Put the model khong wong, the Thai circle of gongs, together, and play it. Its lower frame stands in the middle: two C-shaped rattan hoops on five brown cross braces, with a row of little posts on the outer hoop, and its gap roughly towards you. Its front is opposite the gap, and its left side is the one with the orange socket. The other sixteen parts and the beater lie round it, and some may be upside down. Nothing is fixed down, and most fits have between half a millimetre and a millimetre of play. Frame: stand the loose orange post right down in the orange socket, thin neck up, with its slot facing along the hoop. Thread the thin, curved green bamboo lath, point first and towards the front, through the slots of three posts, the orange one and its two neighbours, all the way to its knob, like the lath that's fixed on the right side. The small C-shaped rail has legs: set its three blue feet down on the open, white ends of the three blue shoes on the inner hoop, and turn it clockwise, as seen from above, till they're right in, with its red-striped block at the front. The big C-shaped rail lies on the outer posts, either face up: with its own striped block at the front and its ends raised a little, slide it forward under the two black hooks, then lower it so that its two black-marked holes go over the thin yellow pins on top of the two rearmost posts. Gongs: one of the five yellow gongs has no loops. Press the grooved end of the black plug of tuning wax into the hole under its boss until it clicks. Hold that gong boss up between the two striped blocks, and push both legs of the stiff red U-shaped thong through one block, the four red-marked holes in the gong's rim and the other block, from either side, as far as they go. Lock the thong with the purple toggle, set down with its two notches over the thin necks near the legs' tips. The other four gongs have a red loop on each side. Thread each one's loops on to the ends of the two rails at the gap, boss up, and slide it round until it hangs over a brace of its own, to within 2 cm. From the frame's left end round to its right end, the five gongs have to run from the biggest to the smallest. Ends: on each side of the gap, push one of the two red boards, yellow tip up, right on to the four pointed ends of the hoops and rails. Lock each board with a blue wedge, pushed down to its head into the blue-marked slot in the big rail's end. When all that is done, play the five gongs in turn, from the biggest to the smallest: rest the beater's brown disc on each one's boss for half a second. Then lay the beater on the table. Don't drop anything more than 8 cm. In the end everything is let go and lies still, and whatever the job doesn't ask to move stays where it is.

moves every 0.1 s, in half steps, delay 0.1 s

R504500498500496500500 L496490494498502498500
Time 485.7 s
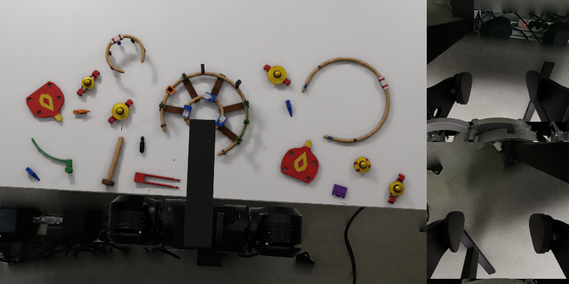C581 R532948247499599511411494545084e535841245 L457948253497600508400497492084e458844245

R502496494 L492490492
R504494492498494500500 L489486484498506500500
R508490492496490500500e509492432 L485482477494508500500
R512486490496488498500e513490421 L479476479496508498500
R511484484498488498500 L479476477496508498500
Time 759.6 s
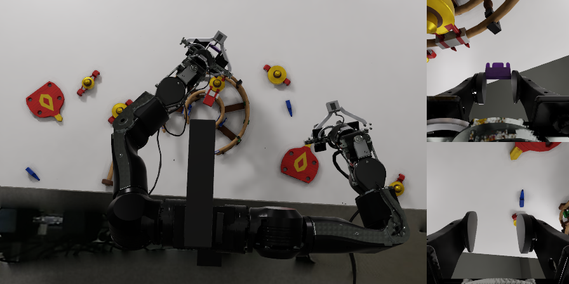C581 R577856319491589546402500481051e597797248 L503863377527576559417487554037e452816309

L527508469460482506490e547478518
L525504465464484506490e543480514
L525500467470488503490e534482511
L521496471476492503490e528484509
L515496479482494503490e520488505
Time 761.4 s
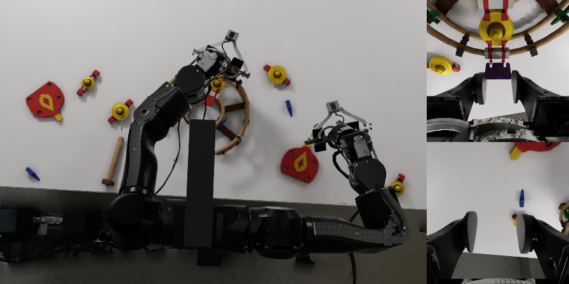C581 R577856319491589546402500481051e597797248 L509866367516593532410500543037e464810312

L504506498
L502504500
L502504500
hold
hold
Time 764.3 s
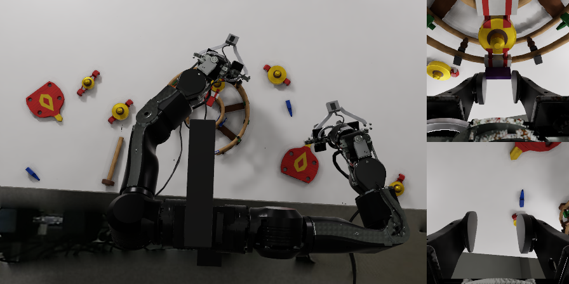C581 R577856319491589546402500481051e597797248 L509871366516593533410500544037e465812311

L500506498
L500504498
L500502498
hold
hold
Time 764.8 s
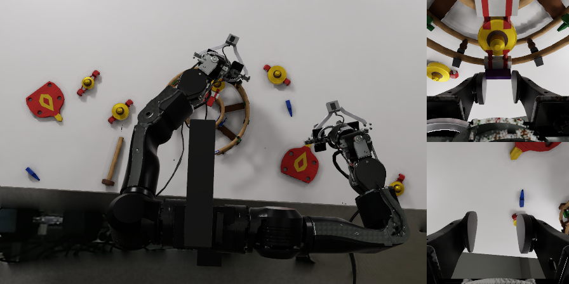C581 R577856319491589546402500481051e597797248 L509871366516593533410500544037e466812311

L500502498498500498516
L500502498498500498516
L500500498498500500514
hold
hold
hold
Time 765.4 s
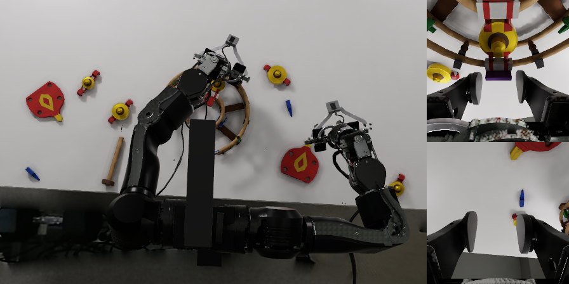C581 R577856319491589546402500481051e597797248 L509872366516593532410500544052e465812311

hold
L500488500
L498476500
L498466502
L492464506504498500500
L490466506
L492476504
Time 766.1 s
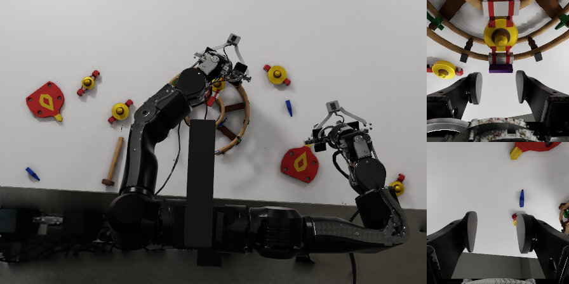C581 R577856319491589546402500481051e597797248 L510866365516594532411500545052e463811312

L494474504502498500486
L496470502502498500486
L496464502502498498491
L494464502
L494464504
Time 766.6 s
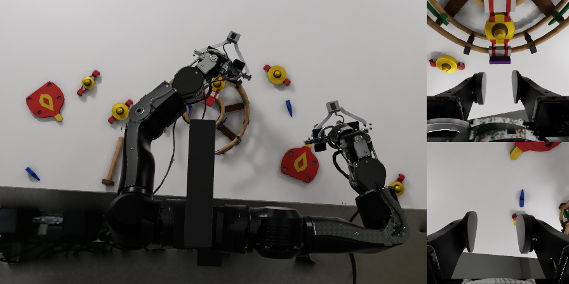C581 R577856319491589546402500481051e597797248 L509860364516593532410500544038e460809313

L496474504
L498484504
L496494502
L496496504
L496496504
